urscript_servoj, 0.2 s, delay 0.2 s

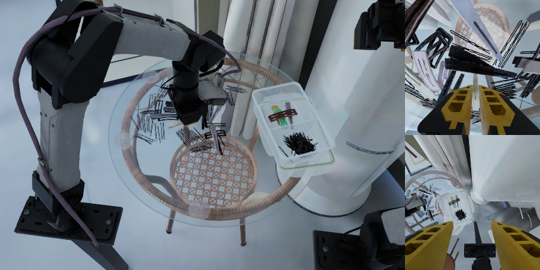R joints 16 78 99 -85 9 13, 275 -255 309, 46 -2 -89, 2 -100 3, 60. L joints -36 115 77 -53 0 25, 290 99 16, -1 2 -100, -87 -49 0, 8. Camera -199 1 695, 54 7 -84, 12 -99 0
servoj([0.2848, 1.3686, 1.7300, -1.4829, 0.1527, 0.2310]) # right
rq_move(91) # right
servoj([-0.6327, 2.0138, 1.3457, -0.9221, 0.0028, 0.4300]) # left
rq_move(232) # left

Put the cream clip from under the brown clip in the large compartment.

rq_move(92) # right
servoj([-0.6471, 1.9869, 1.4945, -1.0974, 0.0001, 0.4154]) # left
rq_move(243) # left
